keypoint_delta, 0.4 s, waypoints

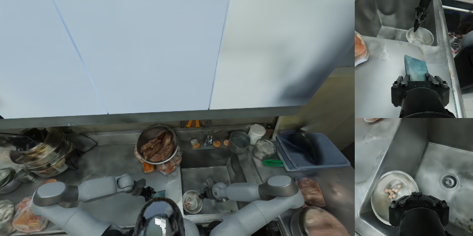R 149 1253 365, -32 93 17, 88 22 43, 2. L -148 1166 330, 59 81 -4, 13 -15 -98, 39. Camera 1569, -1 73 68, 100 1 0

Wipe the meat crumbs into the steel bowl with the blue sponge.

R500500500504501502496499499 L421502514494503506502499479
